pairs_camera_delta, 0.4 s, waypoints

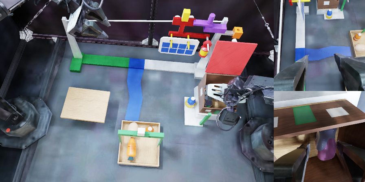R 290 25 858, -25 20 95, -96 -20 -21, 43. L -95 -190 672, 74 36 56, -8 89 -46, 41. Camera 838, 2 -44 -90

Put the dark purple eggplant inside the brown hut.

R: position x=+1 y=-15 z=-31 rotation rx=-0.1 ry=+0.1 rz=+0.0 grip=+2 | L: rotation rx=+0.0 ry=-0.1 rz=+0.0 grip=+1
